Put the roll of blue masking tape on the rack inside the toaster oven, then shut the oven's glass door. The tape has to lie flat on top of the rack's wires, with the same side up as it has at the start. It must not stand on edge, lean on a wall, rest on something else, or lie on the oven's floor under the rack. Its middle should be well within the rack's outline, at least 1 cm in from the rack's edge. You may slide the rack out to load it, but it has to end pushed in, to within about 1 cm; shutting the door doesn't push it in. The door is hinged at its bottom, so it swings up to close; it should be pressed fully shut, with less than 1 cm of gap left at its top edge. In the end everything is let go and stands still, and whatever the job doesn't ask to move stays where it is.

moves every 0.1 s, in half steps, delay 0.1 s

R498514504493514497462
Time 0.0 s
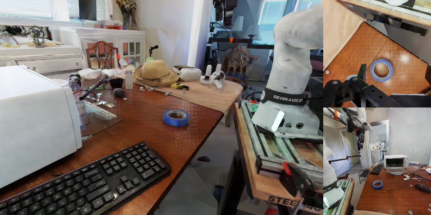C524 R544493393523596518501518402084e648419386

R496530509486528497462
R493556516473552493464
R486578520463572492474
R482592525456586489483
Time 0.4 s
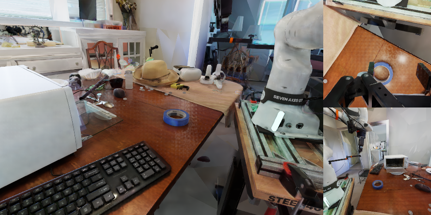C524 R544497395527596508488512401058e645418386

R480600526452594486492
R478602525451598485500
R477602523451598485500
R477600523451598485500
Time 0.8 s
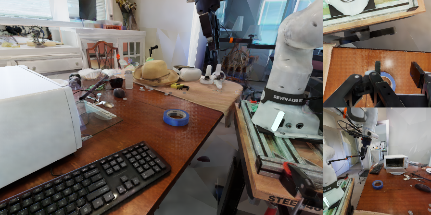C524 R543510399528593477451494413045e636414386

R475600524452600482500
R476598526452600482500
R474600527452600482500
R473600530452598482500
